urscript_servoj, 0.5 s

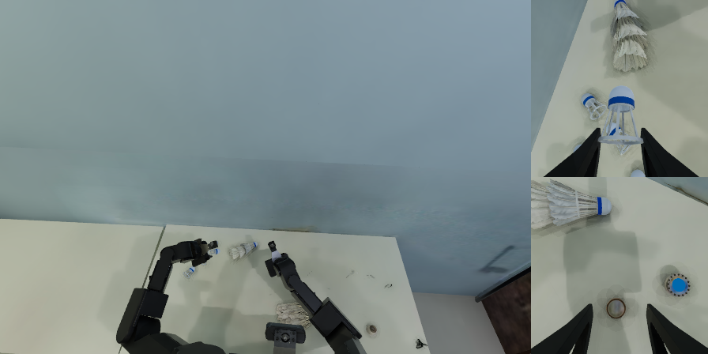R joints -32 5 48 -87 -21 -18 70, 488 36 73, 51 29 -81, 50 -86 1, 49. L joints 31 -47 -19 80 35 -61 -50, 483 326 127, 44 -37 -82, -88 -38 -30, 35. Camera -78 41 1257, 68 5 -73, 8 -100 1
servoj([-0.5566, 0.0808, 0.8315, -1.5156, -0.3708, -0.3146, 1.2280]) # right
rq_move(130) # right
servoj([0.5452, -0.8194, -0.3246, 1.4005, 0.6030, -1.0696, -0.8751]) # left
rq_move(165) # left

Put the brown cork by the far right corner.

servoj([-0.5448, 0.0751, 0.8317, -1.5056, -0.3679, -0.3150, 1.2284]) # right
rq_move(128) # right
servoj([0.3193, -0.9236, -0.0905, 1.2789, 0.8452, -0.7640, -0.8779]) # left
rq_move(192) # left
